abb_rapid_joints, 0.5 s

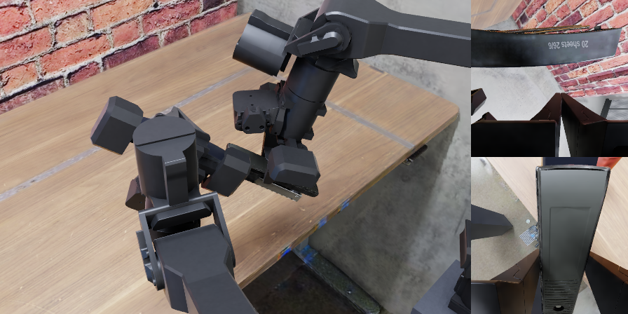R joints 29 93 94 -74 -5 -20, 295 -68 220, 22 22 -95, 76 -65 2, 33. L joints -23 72 50 22 16 -148, 369 36 331, 77 -64 -1, 54 65 54, 0. Camera -78 359 724, 55 -53 -65, -69 -72 0
T_ROB_R: MoveAbsJ [29.0,92.7,94.5,-74.5,-5.4,-20.1], vmax, fine, tool0;
T_ROB_R: g_MoveTo 33.1;
T_ROB_L: MoveAbsJ [-23.4,72.5,49.9,22.2,16.1,-147.7], vmax, fine, tool0;
T_ROB_L: g_MoveTo 0.0;

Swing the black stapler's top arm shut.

T_ROB_R: MoveAbsJ [30.8,92.6,94.6,-74.6,-4.9,-18.3], vmax, fine, tool0;
T_ROB_R: g_MoveTo 0.0;
